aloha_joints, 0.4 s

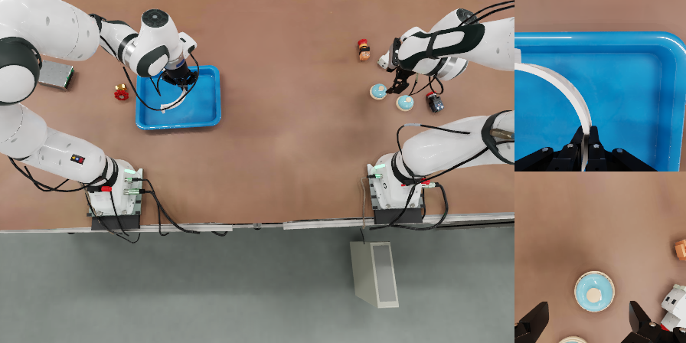R joints 16 -14 -21 -169 12 156 -95, 337 -516 90, 3 17 -98, 99 -16 1, 87. L joints -21 3 -18 -150 3 151 -41, 337 265 87, -2 2 -100, 3 -100 -2, 8. Camera -238 -3 1104, 23 0 -97, -2 -100 0
[-0.370, 0.051, -0.307, -2.615, 0.044, 2.635, -0.724, 0.09, 0.286, -0.252, -0.366, -2.943, 0.204, 2.719, -1.656, 0.99]

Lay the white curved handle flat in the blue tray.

[-0.373, 0.018, -0.315, -2.683, 0.018, 2.697, -0.727, 0.00, 0.286, -0.251, -0.366, -2.943, 0.204, 2.719, -1.656, 0.99]
